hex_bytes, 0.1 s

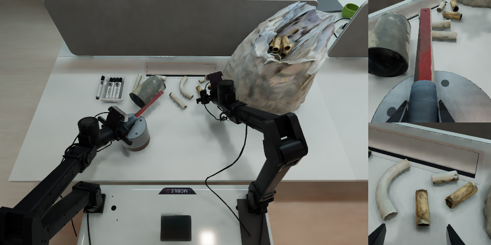R 120 767 620, -29 51 81, 94 0 34, 53. L -204 747 438, 55 42 73, 79 4 -62, 26. Camera 879, 1 86 51, 100 -1 0

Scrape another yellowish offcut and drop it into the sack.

7A080D8738297F27F06048067FD8018077F680DFFF
